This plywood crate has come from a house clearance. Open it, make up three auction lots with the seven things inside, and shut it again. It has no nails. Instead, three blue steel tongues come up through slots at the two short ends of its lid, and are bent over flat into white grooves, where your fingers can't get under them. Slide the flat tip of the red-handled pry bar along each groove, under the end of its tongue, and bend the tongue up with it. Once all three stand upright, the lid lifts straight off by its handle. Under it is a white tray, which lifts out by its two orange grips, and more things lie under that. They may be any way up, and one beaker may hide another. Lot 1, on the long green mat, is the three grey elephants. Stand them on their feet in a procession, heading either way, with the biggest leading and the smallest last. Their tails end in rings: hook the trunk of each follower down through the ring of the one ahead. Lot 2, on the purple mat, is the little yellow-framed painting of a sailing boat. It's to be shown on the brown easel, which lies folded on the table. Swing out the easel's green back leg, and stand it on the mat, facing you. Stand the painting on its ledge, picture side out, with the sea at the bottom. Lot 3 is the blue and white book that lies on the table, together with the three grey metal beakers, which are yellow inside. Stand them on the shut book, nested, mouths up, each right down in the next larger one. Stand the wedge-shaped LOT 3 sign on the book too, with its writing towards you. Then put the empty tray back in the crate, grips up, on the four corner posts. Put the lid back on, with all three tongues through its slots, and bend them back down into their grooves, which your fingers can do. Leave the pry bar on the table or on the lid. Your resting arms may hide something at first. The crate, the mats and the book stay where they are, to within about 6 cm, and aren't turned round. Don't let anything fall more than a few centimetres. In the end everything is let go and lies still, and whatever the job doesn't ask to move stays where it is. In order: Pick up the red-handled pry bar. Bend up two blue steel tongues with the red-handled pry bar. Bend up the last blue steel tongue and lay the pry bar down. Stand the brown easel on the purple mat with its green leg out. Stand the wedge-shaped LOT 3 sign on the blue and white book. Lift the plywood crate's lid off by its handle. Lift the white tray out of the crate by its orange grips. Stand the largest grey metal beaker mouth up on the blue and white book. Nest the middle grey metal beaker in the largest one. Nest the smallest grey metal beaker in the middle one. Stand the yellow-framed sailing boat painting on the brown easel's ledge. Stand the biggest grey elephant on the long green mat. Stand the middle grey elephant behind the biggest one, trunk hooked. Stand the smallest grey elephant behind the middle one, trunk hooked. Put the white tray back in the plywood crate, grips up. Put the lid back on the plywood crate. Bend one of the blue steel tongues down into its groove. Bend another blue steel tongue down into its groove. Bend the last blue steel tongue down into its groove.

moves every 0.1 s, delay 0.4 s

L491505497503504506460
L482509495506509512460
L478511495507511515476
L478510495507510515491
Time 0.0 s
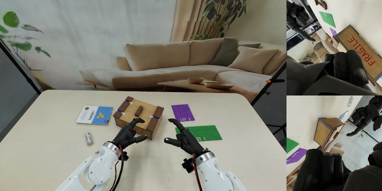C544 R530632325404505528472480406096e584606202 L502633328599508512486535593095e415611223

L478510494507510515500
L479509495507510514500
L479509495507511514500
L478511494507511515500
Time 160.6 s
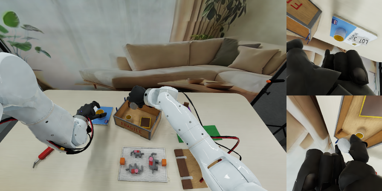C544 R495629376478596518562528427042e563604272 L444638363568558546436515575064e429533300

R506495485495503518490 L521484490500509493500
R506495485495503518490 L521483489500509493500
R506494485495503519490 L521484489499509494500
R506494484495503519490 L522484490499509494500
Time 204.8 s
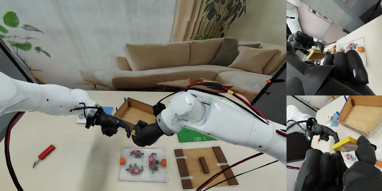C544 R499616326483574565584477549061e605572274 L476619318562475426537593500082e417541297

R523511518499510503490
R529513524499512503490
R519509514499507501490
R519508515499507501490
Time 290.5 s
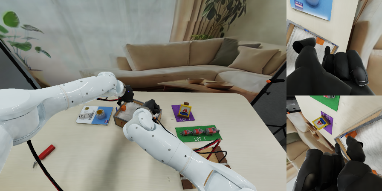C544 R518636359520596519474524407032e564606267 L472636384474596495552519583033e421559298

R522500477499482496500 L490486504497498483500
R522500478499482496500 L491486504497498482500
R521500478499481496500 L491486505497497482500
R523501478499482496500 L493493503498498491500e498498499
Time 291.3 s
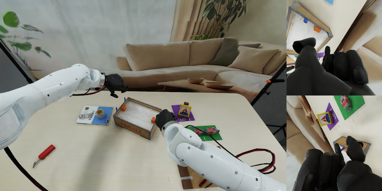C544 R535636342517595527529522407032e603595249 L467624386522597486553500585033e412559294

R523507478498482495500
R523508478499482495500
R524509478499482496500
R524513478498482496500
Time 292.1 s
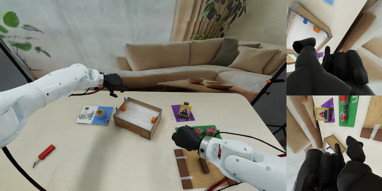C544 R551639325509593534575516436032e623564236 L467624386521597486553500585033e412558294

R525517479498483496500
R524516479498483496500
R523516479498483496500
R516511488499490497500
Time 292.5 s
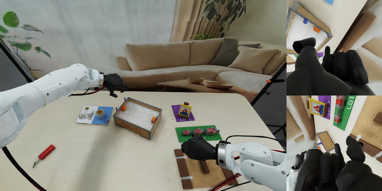C544 R560644316505593536590511459033e625556234 L467624386521597486553500585033e412558294

R514509490499492498500
R512509486499489498500
R514510487499490497500
R508505493499494499500
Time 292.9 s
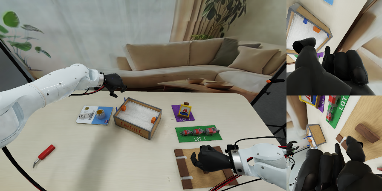C544 R568650309502594535598506479033e626553233 L467624386521597486553500585033e412558294

R506504495500495499500
R505505494500494499500
R506505493499495499500
R505504494499496500500
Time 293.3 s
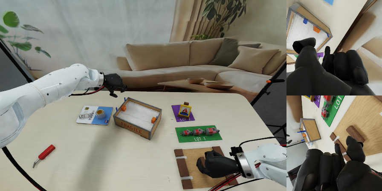C544 R572653304500594534600503493033e626554233 L467624386521597486553500585033e412558294

R504504495500496500500
R504504495500496499500
R504504495499496499500
R503503496499496500500
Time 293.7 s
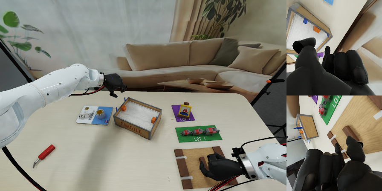C544 R575654302499594534600501500033e626554233 L467624386521597486553500585033e412558294

R501502498
hold
hold
hold
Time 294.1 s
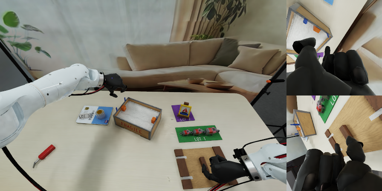C544 R576655300498594533600500506033e626555234 L467624386521597486553500585033e412558294

hold
hold
R500500500500500500506
R500500500500500500506
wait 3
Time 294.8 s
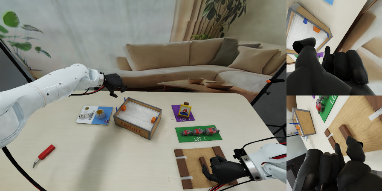C544 R576656300497594533600501507035e626555234 L467624386521597486553500585033e412558294

hold
R499509505501501500500
R499517508
R499518508
R500511506
R500508505
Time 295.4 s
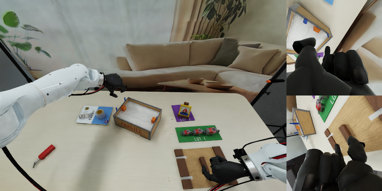C544 R576657301497594534600500507037e625557234 L467624386521597486553500585033e412558294

R500509504
R500509503
R500508503
R500504502
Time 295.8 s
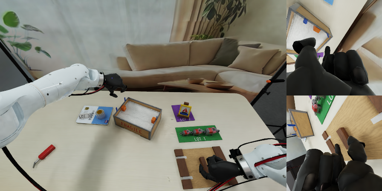C544 R576662303497594534600501506037e624563235 L467624386521597486553500585033e412558294

R500504502
R500506502
R500507502
R500504502
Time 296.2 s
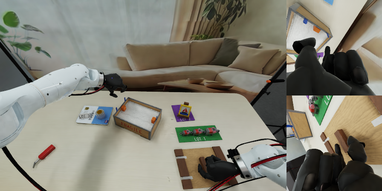C544 R576665304497594534600501506037e623566236 L467624386521597486553500585033e412558294

hold
hold
hold
hold
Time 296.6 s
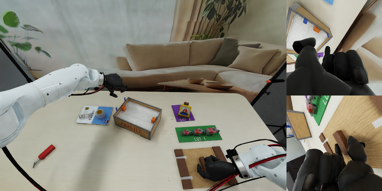C544 R576668305497594534600501506037e623568237 L467624386521597486553500585033e412558294

R500500500500501499461
R500500500500501499461
R500500499500500500488
R501500499500500500487
R501500500500500500487
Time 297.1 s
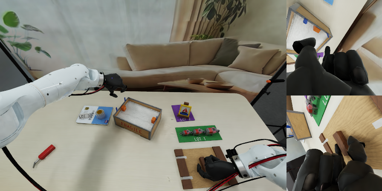C544 R576668306498594534600500505017e623568237 L467624386521597486553500585033e412558294

R500484500
R500469500
R497455504
R493450507
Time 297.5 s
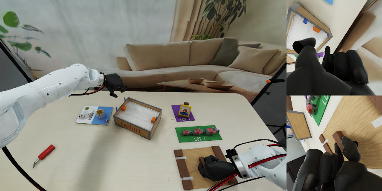C544 R576668305498594534600500506017e623566237 L467624386521597486553500585033e412558294

R481455517502503500490
R471465525502505500490
R467474525501504501490
R469480524501504501490
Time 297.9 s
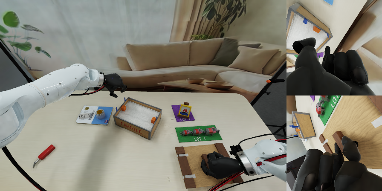C544 R575652306498594533600500505017e625559235 L467624386521597486553500585033e412558294

R471483522501504501490
R471484522502504501490
R471485523502504501490
R471485522501504502490
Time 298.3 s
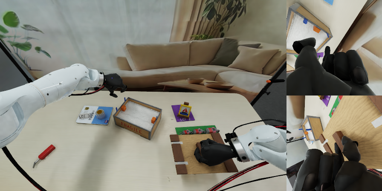C544 R565642315502594533600499497017e625557236 L467624386521597486553500585033e412558294

R470488523501504502490
R469491524501504501490
R476493518501503501490
R477495519501504501490
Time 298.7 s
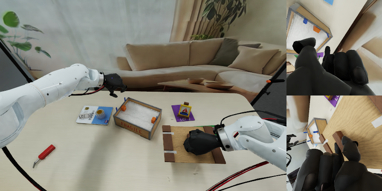C544 R554637323504594533600500491017e623565241 L467624386521597486553500585033e412558294

R475498523501505500490
R477497517501503501490
R478498517500503501490
R475500521500504501490
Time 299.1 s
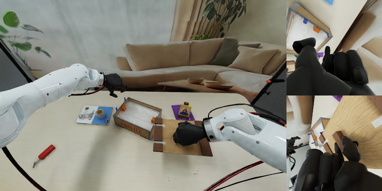C544 R545635330505594534599500486017e619572246 L467624386521597486553500585033e412558294

R477498516501503501490
R478498516501503501490
R474499521500505501490
R477498516500503501490
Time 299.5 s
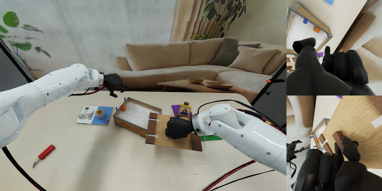C544 R537635338507594533598499480017e614580252 L467624386521597486553500585033e412558294

R477498516500503501490e485505519
R475500522500505500490e480505523
R478498517
R478498516501503500490
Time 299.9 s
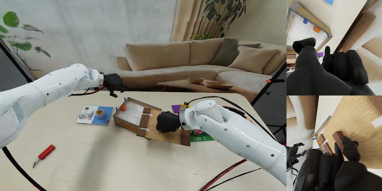C544 R528635345509594533597500474017e606586259 L467624386521597486553500585033e412558294

R475500521501505500490
R476498515e483500518
R478498516500503501490e483497519
R477499522500505499490
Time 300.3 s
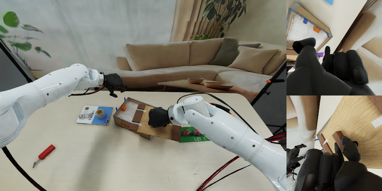C544 R519636353512594533595499468017e599589267 L467624386521597486553500585033e412558294

R477498516
R478498515500502501490
R480500517501504500490
R478498516501503500490e481495516
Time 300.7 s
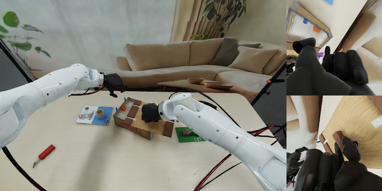C544 R511636359513594532593500463017e592590273 L467624386521597486553500585033e412558294

R487498509e491492512
R491498509501502500490
R490499509
R487499508500501500490
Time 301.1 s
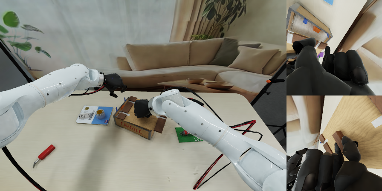C544 R503636365514594531591500459017e583591279 L467624386521597486553500585033e412558294

R490498507
R492498506500501500490
R493498506e495493507
R493498506500502500490e496492507
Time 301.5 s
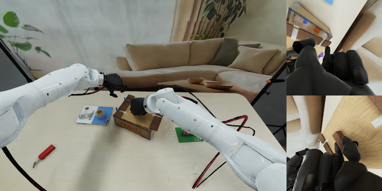C544 R499636369515594531590500457017e579589282 L467624386521597486553500585033e412558294

R493498506
R492498504
R493497503
R495497501
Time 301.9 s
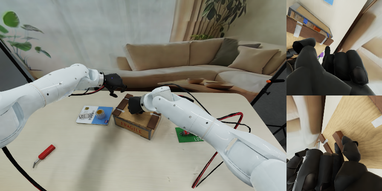C544 R496637371516594530589499455017e575588285 L467624386521597486553500585033e412558294

R495497500
R496497500
R496497500
R495497500
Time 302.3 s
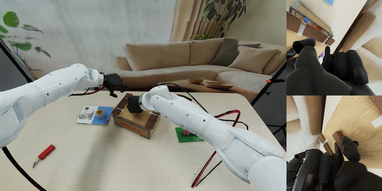C544 R495637372516594530589499454017e574587286 L467624386521597486553500585033e412558294

R496497500
R497497500
R498498500
R498498500
R498498500
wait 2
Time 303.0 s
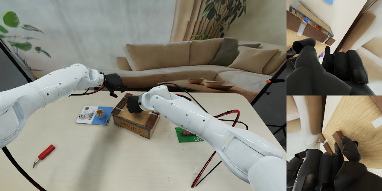C544 R494636372516594530589499455017e574587286 L467624386521597486553500585033e412558294

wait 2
R500498500501500502490
R500497500501499503490
R502498500500499503490
R503499502500499502490
R502501504
